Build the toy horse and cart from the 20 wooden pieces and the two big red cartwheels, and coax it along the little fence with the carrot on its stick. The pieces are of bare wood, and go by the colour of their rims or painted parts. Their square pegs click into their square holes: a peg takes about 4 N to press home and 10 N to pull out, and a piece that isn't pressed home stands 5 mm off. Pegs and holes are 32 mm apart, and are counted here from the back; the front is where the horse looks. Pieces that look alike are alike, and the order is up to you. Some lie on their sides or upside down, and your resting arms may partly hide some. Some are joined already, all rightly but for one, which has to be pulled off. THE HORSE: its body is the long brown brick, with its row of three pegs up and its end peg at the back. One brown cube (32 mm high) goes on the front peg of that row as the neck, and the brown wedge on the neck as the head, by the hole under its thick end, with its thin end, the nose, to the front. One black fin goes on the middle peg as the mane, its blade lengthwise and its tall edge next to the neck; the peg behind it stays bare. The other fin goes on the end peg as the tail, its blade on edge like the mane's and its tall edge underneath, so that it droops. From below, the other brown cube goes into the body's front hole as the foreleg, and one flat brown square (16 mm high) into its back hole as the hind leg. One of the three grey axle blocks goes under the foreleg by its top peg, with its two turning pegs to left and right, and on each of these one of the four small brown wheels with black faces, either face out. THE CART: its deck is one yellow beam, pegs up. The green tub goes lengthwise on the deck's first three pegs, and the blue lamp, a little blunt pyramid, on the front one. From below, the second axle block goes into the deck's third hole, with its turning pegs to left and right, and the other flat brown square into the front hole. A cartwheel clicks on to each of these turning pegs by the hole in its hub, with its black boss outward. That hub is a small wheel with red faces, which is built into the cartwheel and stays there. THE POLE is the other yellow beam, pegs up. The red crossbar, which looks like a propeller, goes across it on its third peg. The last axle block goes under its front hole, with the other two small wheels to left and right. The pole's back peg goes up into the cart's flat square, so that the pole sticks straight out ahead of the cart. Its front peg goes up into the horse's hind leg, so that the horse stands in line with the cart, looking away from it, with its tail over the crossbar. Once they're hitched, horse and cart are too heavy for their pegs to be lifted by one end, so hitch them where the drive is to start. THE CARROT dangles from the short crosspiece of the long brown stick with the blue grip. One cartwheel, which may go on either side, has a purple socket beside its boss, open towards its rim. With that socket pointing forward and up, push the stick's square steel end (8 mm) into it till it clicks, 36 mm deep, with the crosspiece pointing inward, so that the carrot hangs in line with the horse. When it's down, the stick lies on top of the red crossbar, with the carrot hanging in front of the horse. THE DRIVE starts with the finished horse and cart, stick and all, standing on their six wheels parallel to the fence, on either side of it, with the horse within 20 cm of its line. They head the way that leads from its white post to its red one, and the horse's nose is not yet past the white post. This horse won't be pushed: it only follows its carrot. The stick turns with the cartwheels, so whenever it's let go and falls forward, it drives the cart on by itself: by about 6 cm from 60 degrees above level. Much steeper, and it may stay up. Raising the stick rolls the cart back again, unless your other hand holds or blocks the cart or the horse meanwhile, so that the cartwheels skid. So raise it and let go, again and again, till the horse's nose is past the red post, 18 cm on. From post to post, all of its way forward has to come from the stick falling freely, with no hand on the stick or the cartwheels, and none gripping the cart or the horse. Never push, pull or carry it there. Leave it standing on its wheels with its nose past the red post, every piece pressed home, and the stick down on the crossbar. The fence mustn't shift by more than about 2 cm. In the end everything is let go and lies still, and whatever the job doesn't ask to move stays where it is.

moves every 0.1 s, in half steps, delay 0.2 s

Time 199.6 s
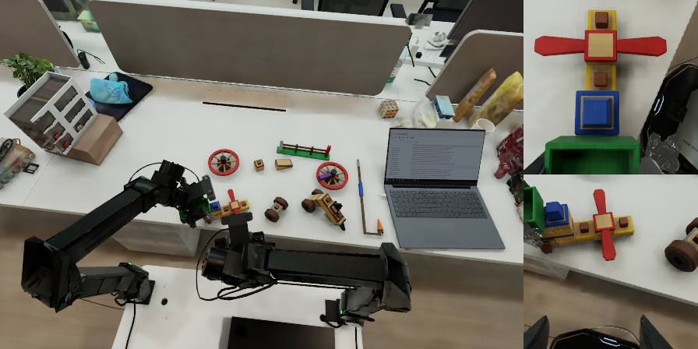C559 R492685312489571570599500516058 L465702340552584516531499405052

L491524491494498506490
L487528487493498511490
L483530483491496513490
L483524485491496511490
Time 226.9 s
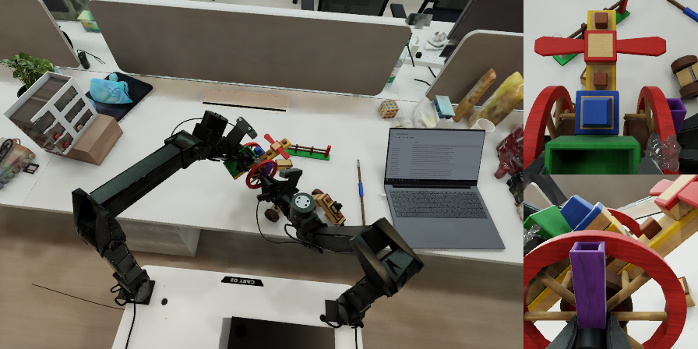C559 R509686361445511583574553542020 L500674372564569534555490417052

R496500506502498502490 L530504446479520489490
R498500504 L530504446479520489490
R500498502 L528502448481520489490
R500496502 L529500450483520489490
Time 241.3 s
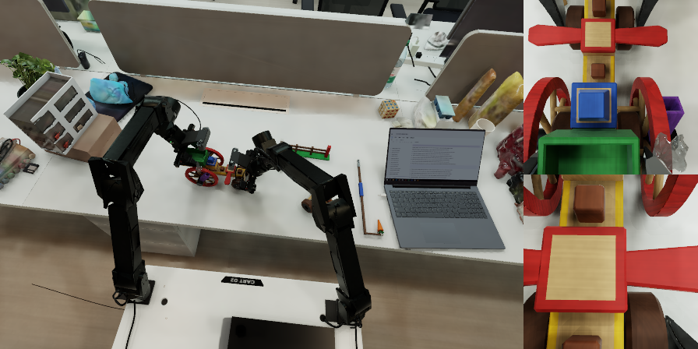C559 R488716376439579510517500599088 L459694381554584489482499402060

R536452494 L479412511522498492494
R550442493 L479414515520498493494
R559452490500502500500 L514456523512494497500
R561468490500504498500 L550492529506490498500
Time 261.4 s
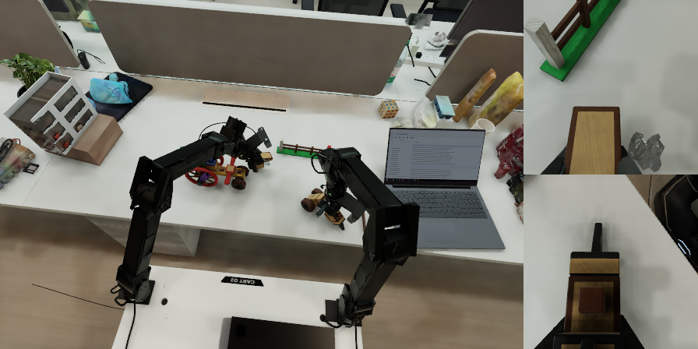C559 R568708340516597484428500430031 L511707393566572523533500406031

R500486500 L500492494500498500490
R500474500 L499484488502496500490
R496472502500492502490 L498460472508488497490
R490478503498484504490 L497444456510480497490
R479484515501466510490 L487436435514468493490
R468486524501452516490 L476440417515460489490
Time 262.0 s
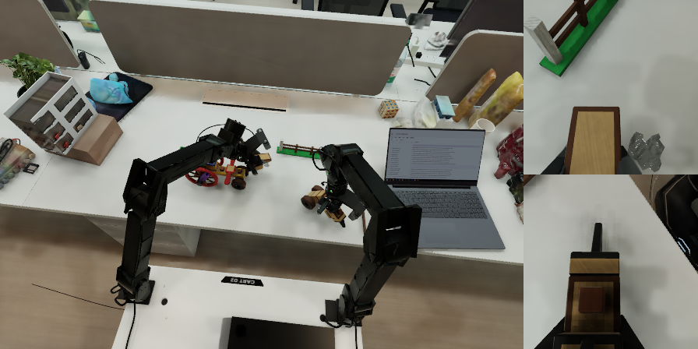C559 R567703341515598486433499426031 L509700385563571531541504409031

R456486531504438522490 L460466413515454483490
R450486536506428522490 L452486413515452479490
R448486538508424522490 L440514422510454477490
R448486538510424521490 L437526426510458475490
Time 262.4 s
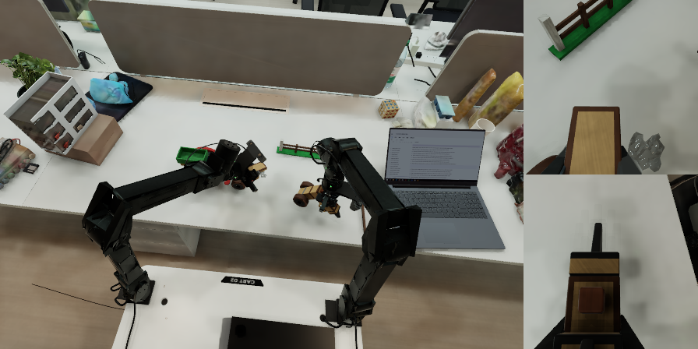C559 R560700347507599492461496408031 L502695367558563551561507421031

R446488536511424519490 L440530444508464477490
R444488536513422519490 L449528455507470481490
R444486536515422517490 L466516474505478486490
R444486534517422517490 L479510485503486490490
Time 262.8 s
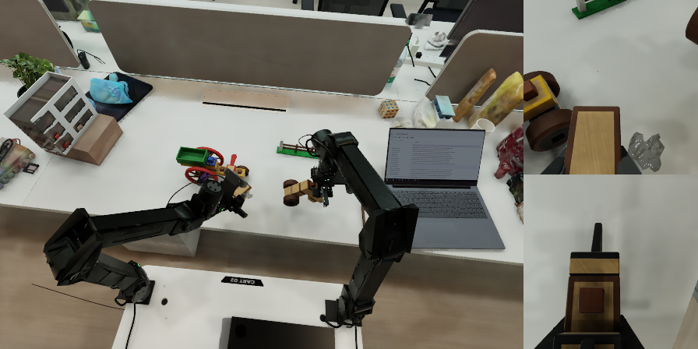C559 R550697354495600501514502401031 L490702352552554566578501437031

R442486534519422515490 L490502499504492494490
R442488534521424515490 L496500502502494496490
R440488532523424514490 L500498504
R440488530523424512490
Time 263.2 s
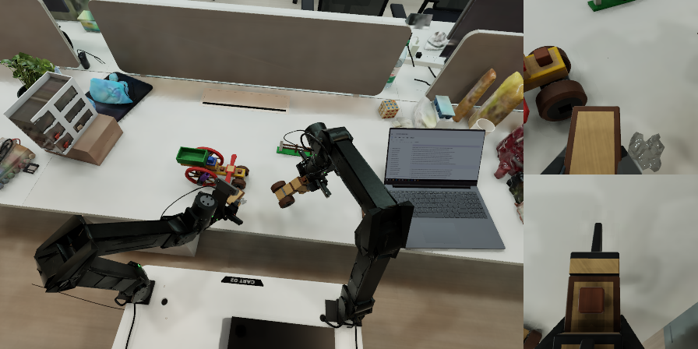C559 R541694359486599507553513416031 L487703350552552568580499440031

R440488530525424512490
R440490528527424512490
R440490528531424512490
R438488528531424512490
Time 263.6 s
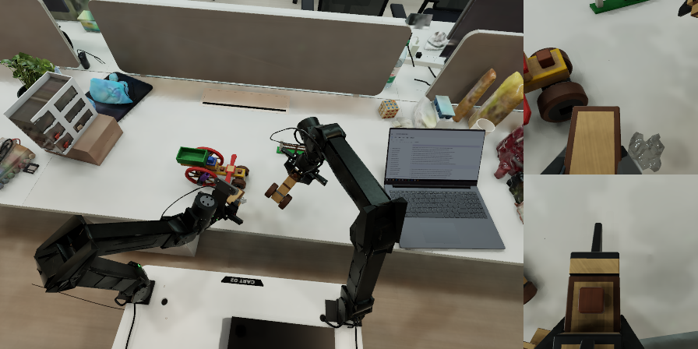C559 R532692364475596511583527452031 L487703350551551569581499441031

R436488529533426512490
R436490527535426512490
R435490523537426511490
R435490523537426511490
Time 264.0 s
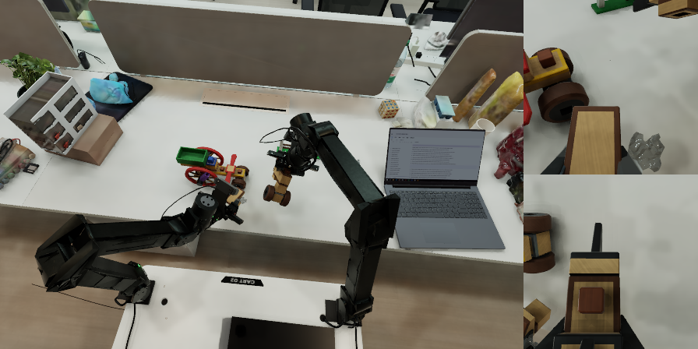C559 R522691368464592514593537500031 L487703351551551569581499441031

R435492523539428511490
R435492521541428511490
R435492519543430511490
R433492519545430511490
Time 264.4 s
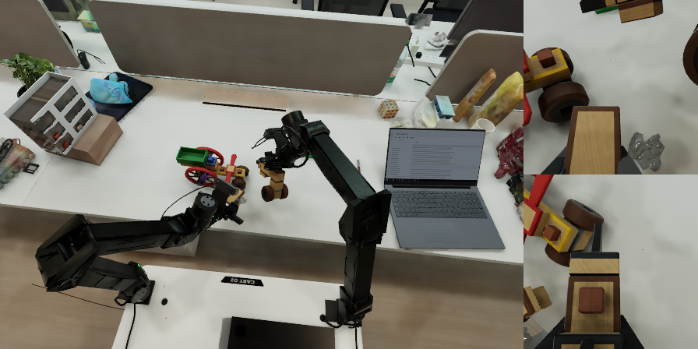C559 R512690371453587515581535548031 L487703351551551569581499441031

R435494519545430511490
R437494518547432513490
R441492516545436513490
R443492516545440513490
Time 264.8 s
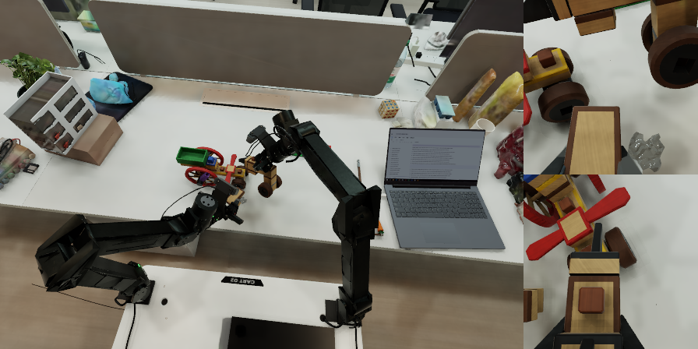C559 R502691374443581514551521584031 L487703351551551569581499441031

R455492513535454512490
R467492510527466510490
R478496508517480509490
R484500507509490507490
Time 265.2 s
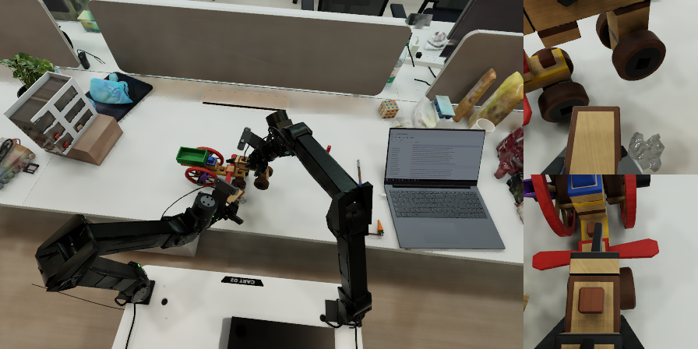C559 R496691376437576513524503597031 L487703351551551569581499441031

R484502501505494508490
R484504497502494506490
R482500495502494506490
R480498497503494508490
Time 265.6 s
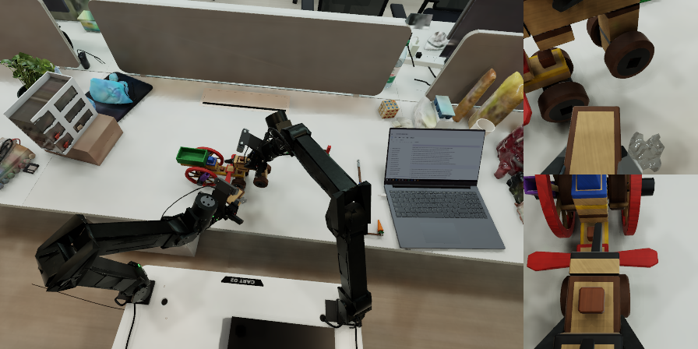C559 R495693376436576513520500598031 L487703351551551569581499441031

R484498499502496506490
R486494501500496506490
R488494501500498506490
R488494501500498506490
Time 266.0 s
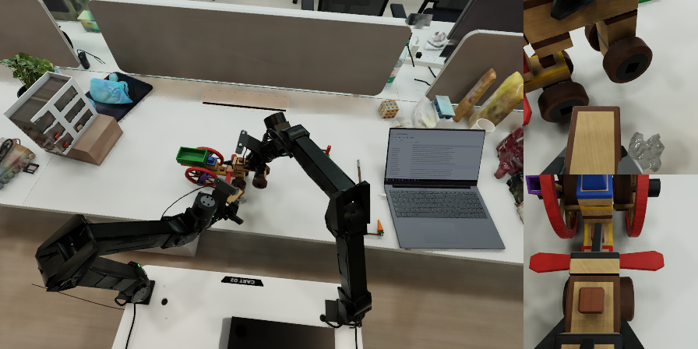C559 R494693376436576513519500598031 L487703351551551569581499441031

R488494499502498506490
R490494499502498506490
R494494500
R498492502
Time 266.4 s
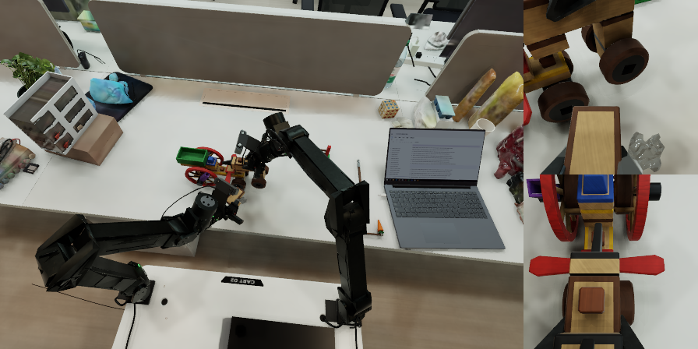C559 R493693375434574512518500598031 L487703351551551569581499441031

R500494502
R500496502
R500496500
hold
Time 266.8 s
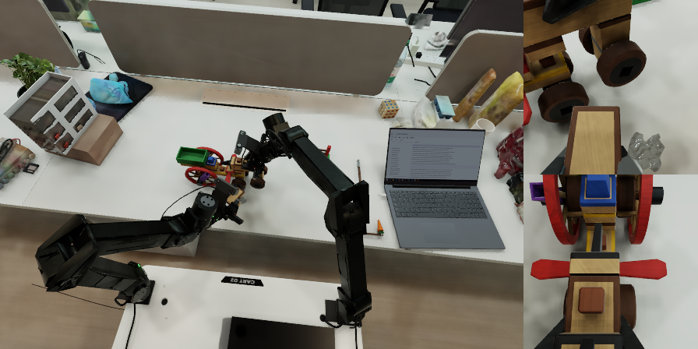C559 R492693376434574512518500598031 L487703351551551569581499441031

hold
hold
hold
hold
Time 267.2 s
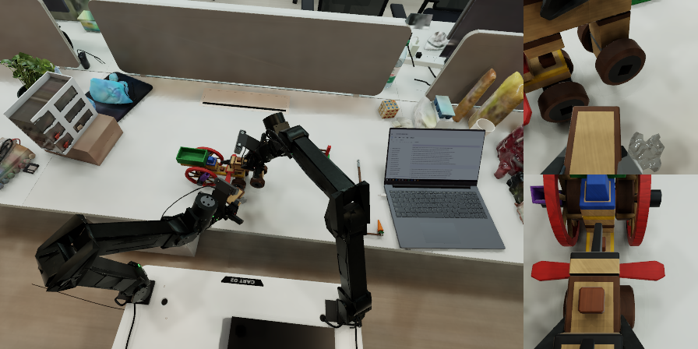C559 R492693376434574513518499598031 L487703351551551569581499441031

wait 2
R500506500500500506490
R498510498501500514490
R498510500503500510490
R496504504
R496500502
hold
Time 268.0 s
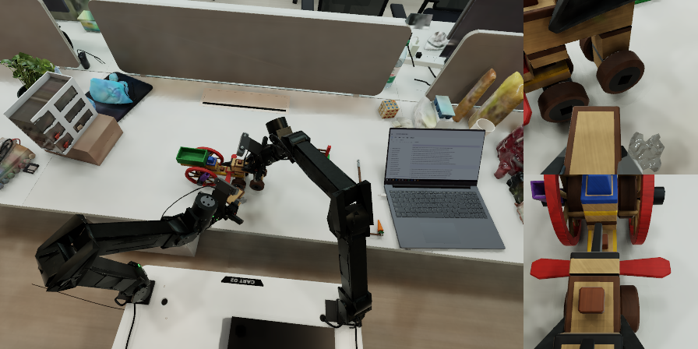C559 R493695375430570513518500598031 L487703351551551569581499441031

R498502498
R498502498
R498504500
R498504500
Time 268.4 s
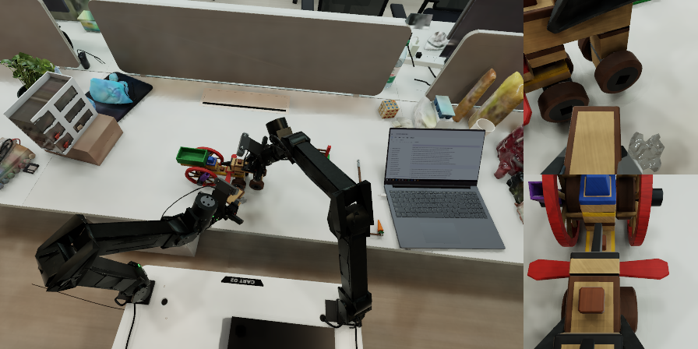C559 R493695375430570514518499598031 L487703351551551569581499441031

R498506500
R498508500
R498510502
R500510504
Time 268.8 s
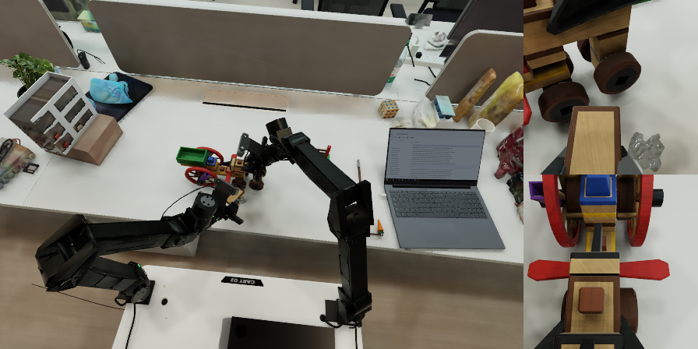C559 R492695375429569513518499598031 L487703351551551569581499441031

R498512500
R498516498
R498518500
R500518502
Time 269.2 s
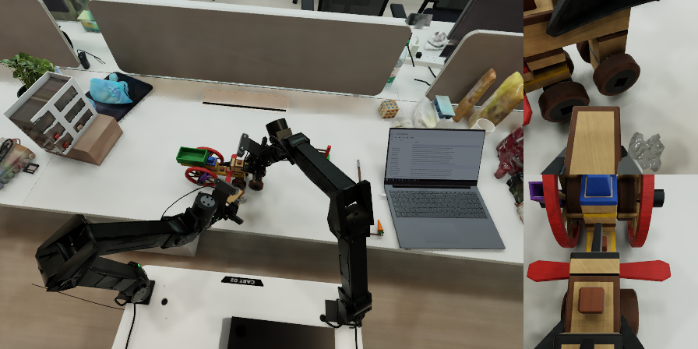C559 R492697375429569514518499598031 L487703351551551569581499441031

R508536497495502492490
R516554493491504487490
R523566486487506481490
R529576484482506477490
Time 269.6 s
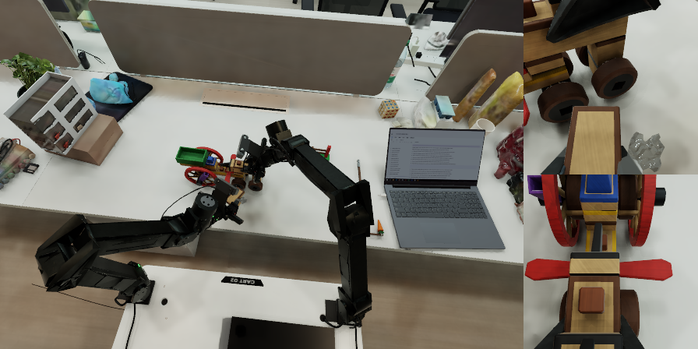C559 R492697375428568514518499598031 L487703351551551569581499441031

R527566484485506479490
R523558484487504481490
R523556486487504481490
R523556486487504481490
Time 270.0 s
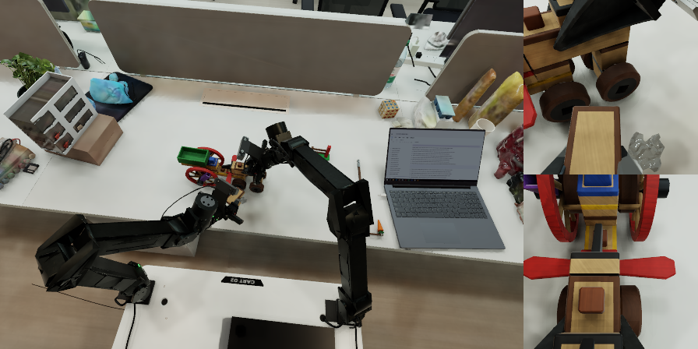C559 R493699375430570513518500598031 L487703351551551569581499441031

R523556484485504481490
R523556484485506481490
R523556484487506481490
R523556484487506481490
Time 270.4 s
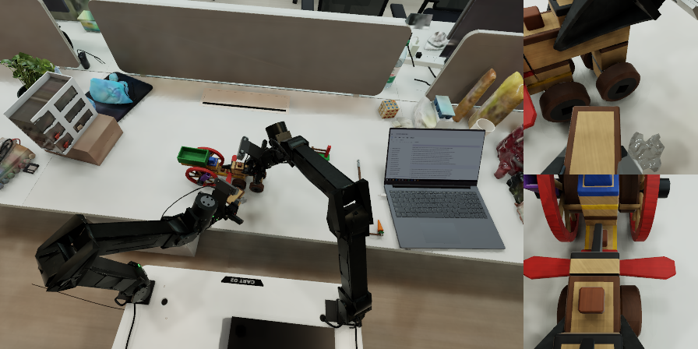C559 R493699375430570513518500598031 L487703351551551569581499441031

R523556486487506481490
R523558486487506481490
R508524495493502492490
R494492504502500502490
R496498502500500500514
R496502502500500500505
hold
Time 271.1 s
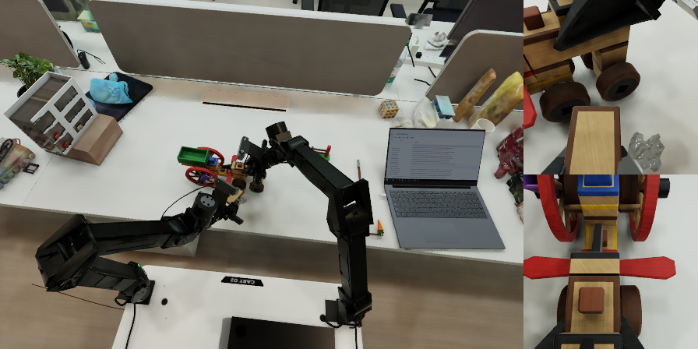C559 R492699375429569513518499598035 L487703351551551569581499441031

R500508500
R500508498
R500508498
R500508498
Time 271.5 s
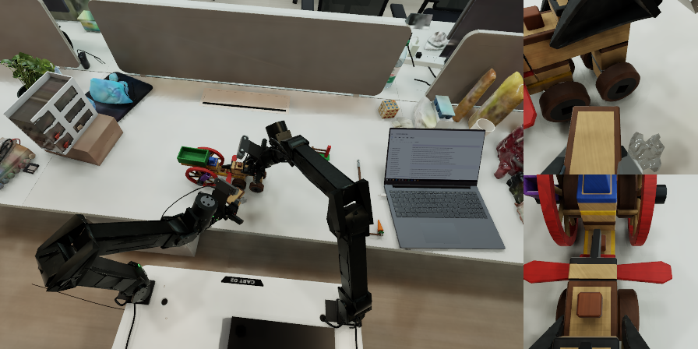C559 R492698375429569513518499598036 L487703351551551569581499441031

R512496497
R526484496
R550454493
R567428489
R569428479504508502500
R560444472504516500500
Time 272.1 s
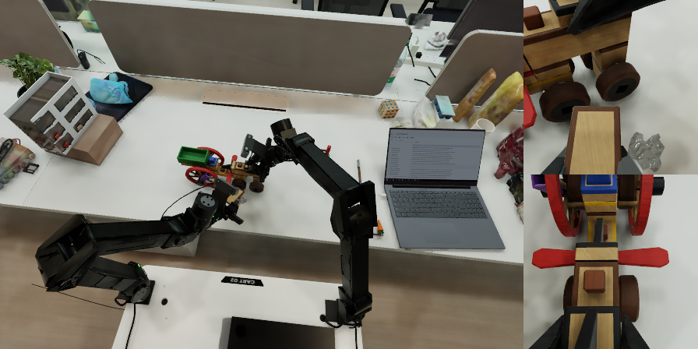C559 R500691374430570514519500598036 L487703351551551569581499441031

R559462454506532502523 L502480500500502502490
R568472445508548505523 L504460502
R576478437513560513513 L519442511501510508490
R582486434515566519500 L531440518499518514490
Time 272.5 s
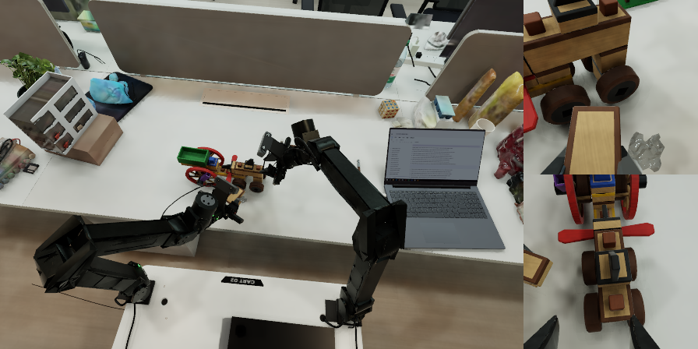C559 R512683364432568528536498593057 L488699351551550570581499441031

R570504443514564523500 L550436529498534522490
R557516454514558525500 L563438538496544530490
R513530487511542521500 L567436539495558536490
R473532516509530517500 L563434540495566536490
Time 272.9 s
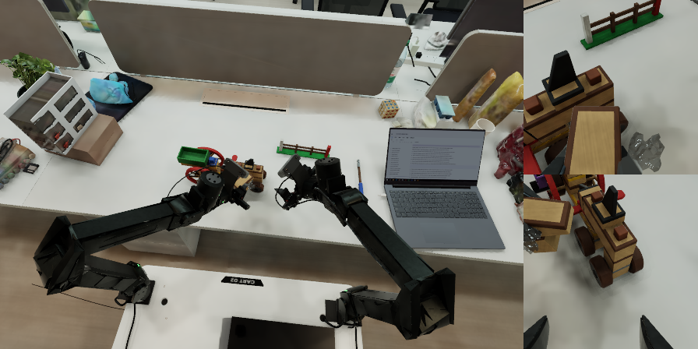C559 R525685349441557557569498573058 L498683359557555562570507429031

R462522531509518509500 L552446528492574533490
R470512532506512506500 L540460521490578529490
R486502523504506502500 L527478510487580519490
R497498512 L518490501485580509490
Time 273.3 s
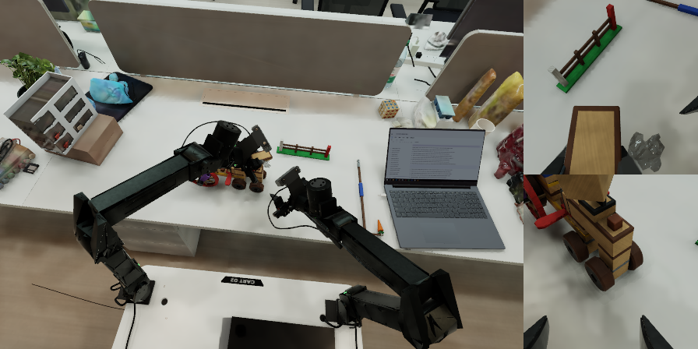C559 R519691352444551565577501564059 L511668371567568530527515405031

R503494508 L507510491482570501490
R503498508 L501526482482558497490
R503498508 L498542478480538501490
R503498508 L500550476478524506490
